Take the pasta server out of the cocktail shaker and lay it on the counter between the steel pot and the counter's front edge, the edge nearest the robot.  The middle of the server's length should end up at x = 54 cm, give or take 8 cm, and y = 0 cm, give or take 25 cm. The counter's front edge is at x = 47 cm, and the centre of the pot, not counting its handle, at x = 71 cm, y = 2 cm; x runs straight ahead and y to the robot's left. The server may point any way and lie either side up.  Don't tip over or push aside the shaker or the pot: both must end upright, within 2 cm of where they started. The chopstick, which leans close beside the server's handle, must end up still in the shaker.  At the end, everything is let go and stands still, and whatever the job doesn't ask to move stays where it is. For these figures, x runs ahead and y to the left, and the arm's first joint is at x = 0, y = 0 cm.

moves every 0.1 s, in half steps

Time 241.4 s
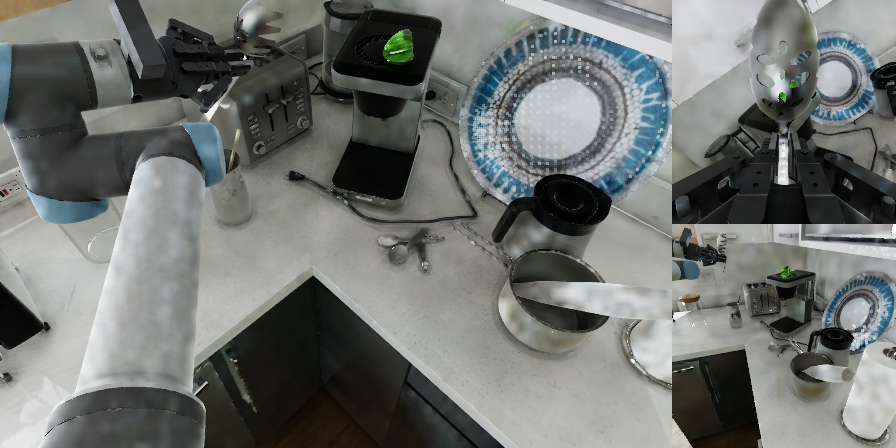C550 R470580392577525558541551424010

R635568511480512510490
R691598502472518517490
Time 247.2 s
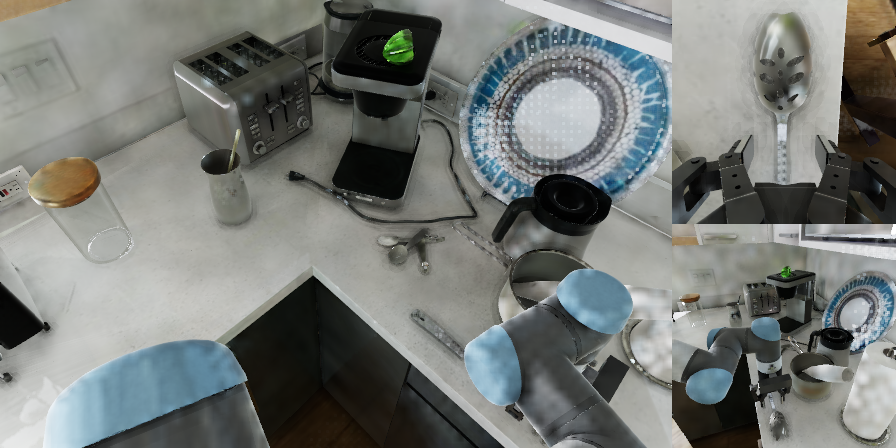C550 R578681307504600495428499431059

R478372479500500500519
R468364467500500500520
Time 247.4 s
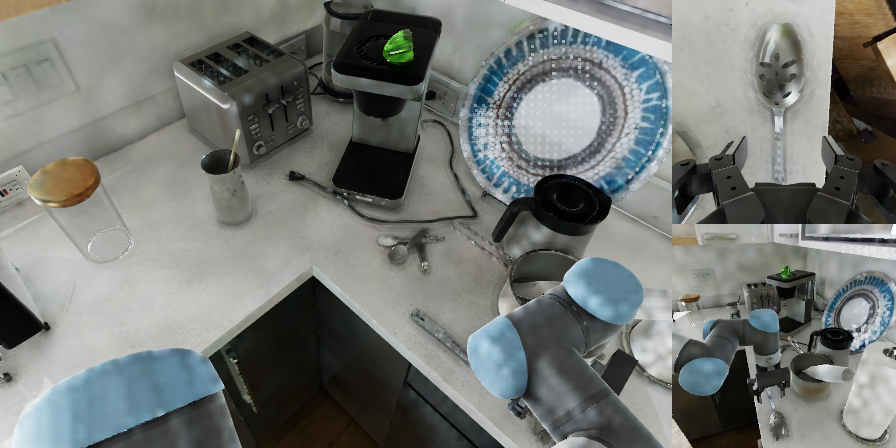C550 R577674306504600494428499431068

R461360460500500498516
R463382462500500498515
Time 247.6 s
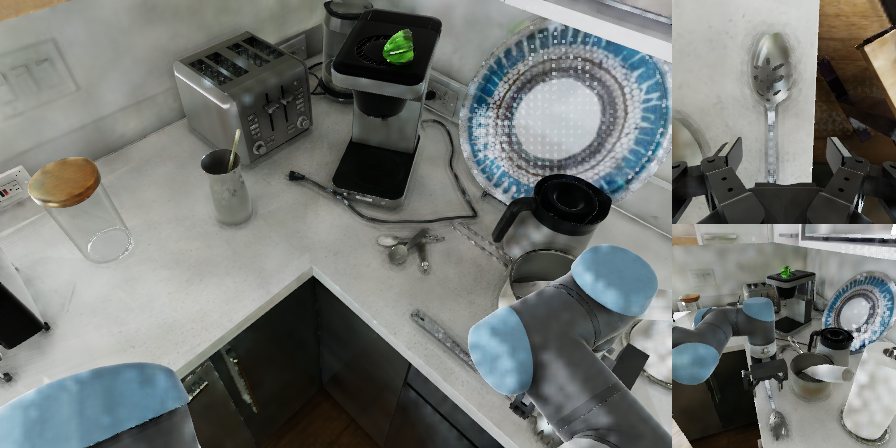C550 R574666304504600494428499431076

R468404465500500498510
R477436475500502500507
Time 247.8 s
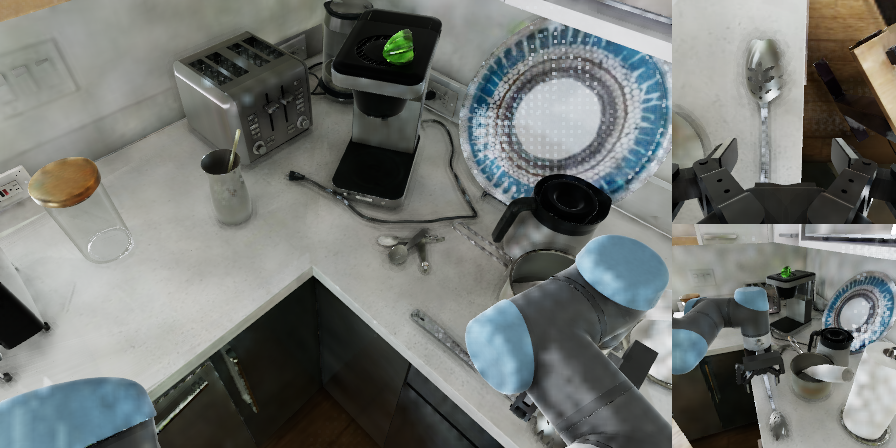C550 R572659302505600494428499431083

R487462483
R494478491
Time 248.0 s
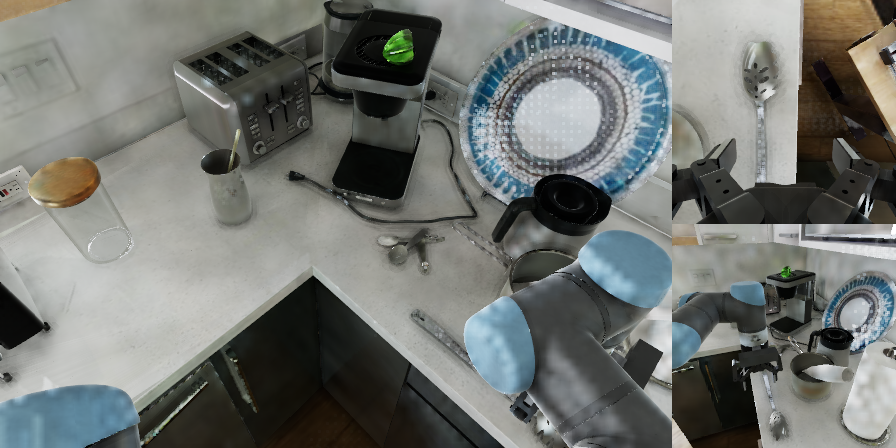C550 R571657301504600494428499431084

R497488493
R499494496
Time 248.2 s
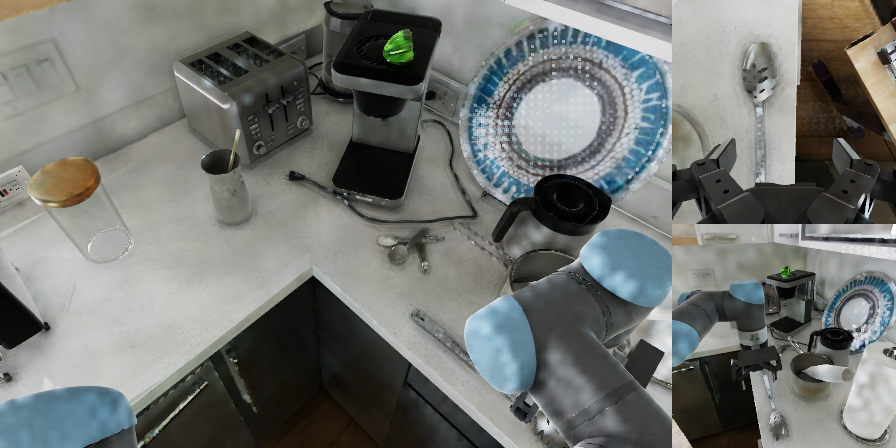C550 R571656301504600494428499431085

R500496498
hold
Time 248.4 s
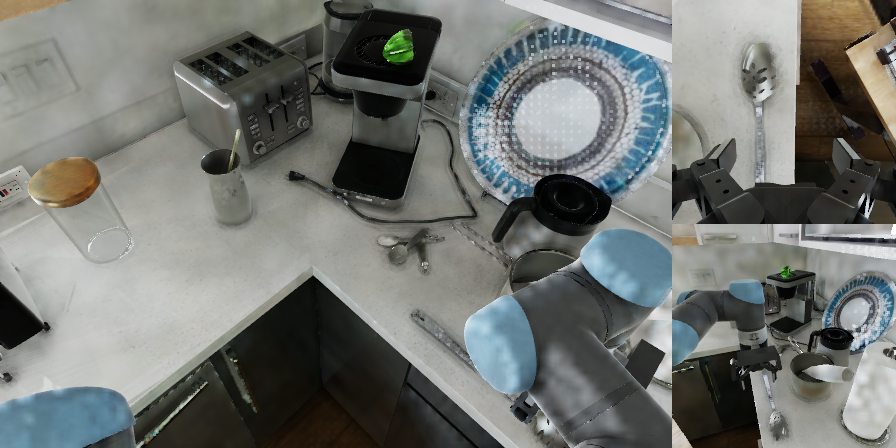C550 R571656300504600494427499431085

hold
hold
